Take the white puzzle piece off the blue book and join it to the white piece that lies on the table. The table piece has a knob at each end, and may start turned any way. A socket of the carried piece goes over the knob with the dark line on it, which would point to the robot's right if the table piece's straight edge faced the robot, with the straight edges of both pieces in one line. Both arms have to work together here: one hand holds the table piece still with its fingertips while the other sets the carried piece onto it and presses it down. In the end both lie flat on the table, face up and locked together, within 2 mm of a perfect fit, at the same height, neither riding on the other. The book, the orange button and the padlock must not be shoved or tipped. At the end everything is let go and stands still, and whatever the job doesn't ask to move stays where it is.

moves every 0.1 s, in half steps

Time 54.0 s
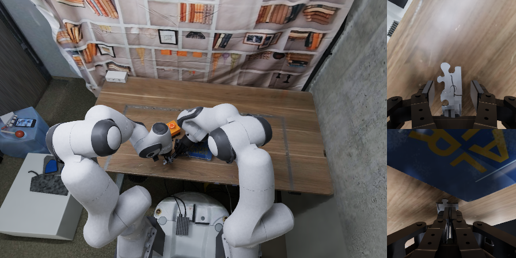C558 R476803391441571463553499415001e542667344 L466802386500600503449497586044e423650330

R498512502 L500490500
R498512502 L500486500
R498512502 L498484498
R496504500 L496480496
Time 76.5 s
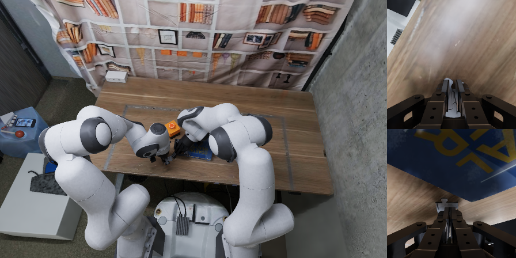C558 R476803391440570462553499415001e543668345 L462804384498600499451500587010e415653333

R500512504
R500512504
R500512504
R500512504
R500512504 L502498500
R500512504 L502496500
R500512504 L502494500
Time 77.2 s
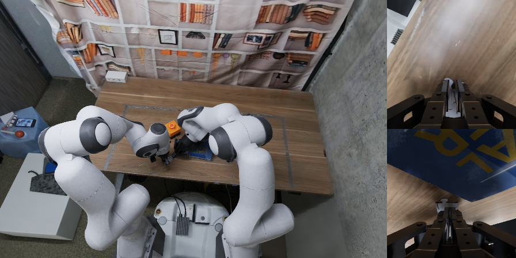C558 R476803391440570462553499415001e543668345 L463804384498600499451500587010e415653332

R500512504 L500492500
R500512504 L500492500
R500512504 L500490498
R500512504 L504490500500500500534
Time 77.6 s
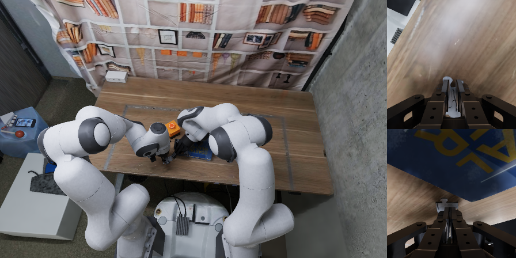C558 R476803391440570462553499415001e543668345 L463804384498600499450500587011e414653332

R500512504 L506490501500500500534
R500512504 L508492503500498500531
R500512504 L509492507500496502522
R500512504 L509490509500496502514
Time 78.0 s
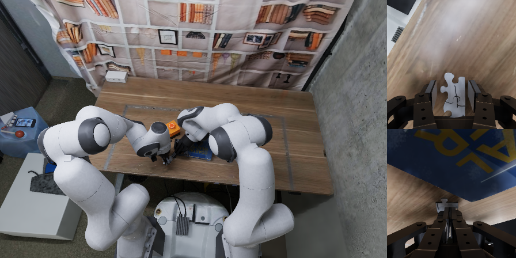C558 R476803391440570462553499415001e543668345 L464803384498600499450500586041e414653332

R500512504 L511490511500496502505
R500512504 L511492509
R500512504 L507494505
R500512504 L504496504
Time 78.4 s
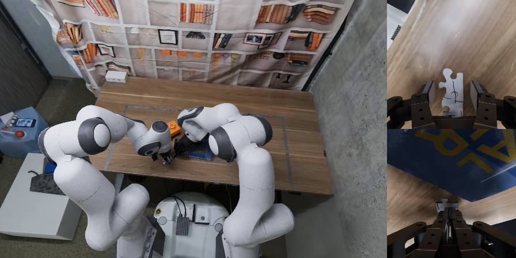C558 R476803391440570462553499415001e543668345 L465802385498600499449500586044e415653332

R500512504 L504496502
R500512504 L504496502
R500512504 L504496502
R500512504 L504496502
R500512504 L502498502
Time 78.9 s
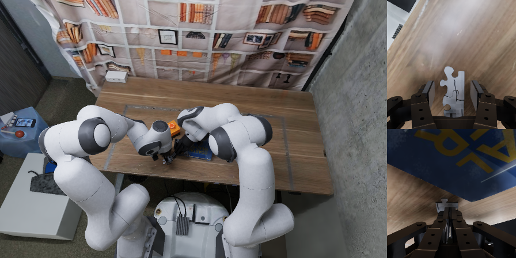C558 R476803391440570462553499415001e543668345 L466802385499600498448501585044e415653332

R500512504
R500512504 L496498502
R500512504 L494498503
R500512504 L492500503
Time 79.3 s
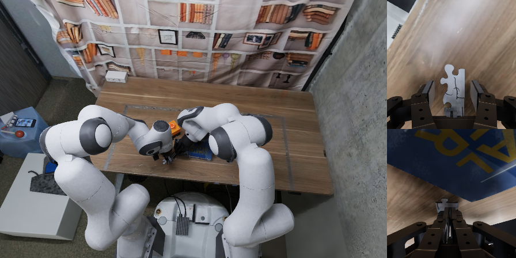C558 R476803391440570462553499415001e543668345 L466802385498600498448500585044e416652332

R500512504 L494500501
R500512504 L496502498
R500512504
R500512504
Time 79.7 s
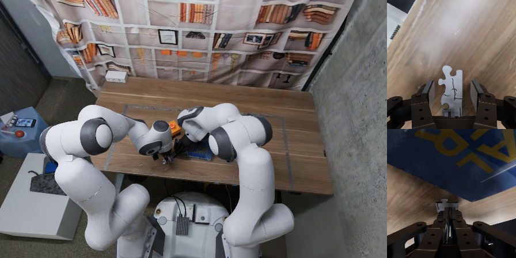C558 R476803391440570462553499415001e543668345 L465802386497600499448500585044e416652332

R500512504
R500512504
R500512504
R500512504 L502498498
R500512504 L502496498
R500512504 L502492498
